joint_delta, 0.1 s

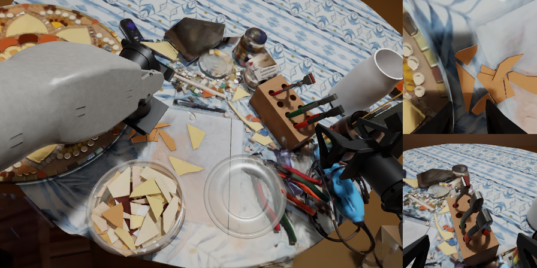R joints 32 -3 -2 126 -5 -27 0, 437 -238 182, 92 1 -38, 0 -100 -4, 89. L joints 65 38 -102 -85 91 54 -19, 564 111 37, 9 -7 -99, -68 -74 -1, 34. Camera 278 165 629, 36 -28 -89, -23 -95 20

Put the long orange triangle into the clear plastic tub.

R500500500500500500500499 L500500500500500501501499
